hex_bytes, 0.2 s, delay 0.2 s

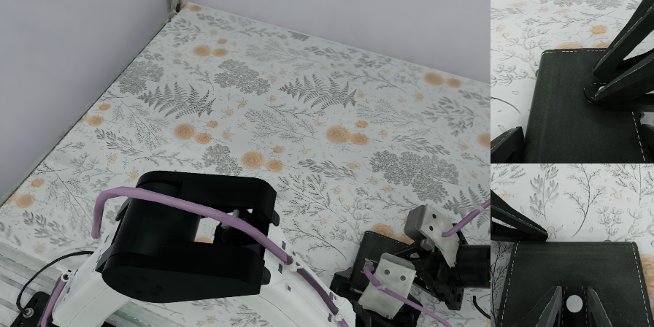R 221 666 337, -73 60 33, 41 0 91, 19. L 188 682 315, 33 44 84, 92 2 -38, 74. Camera 703, 0 78 62, 100 0 0

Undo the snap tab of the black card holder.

8008027DC802901804FFF8008008008008008004C3
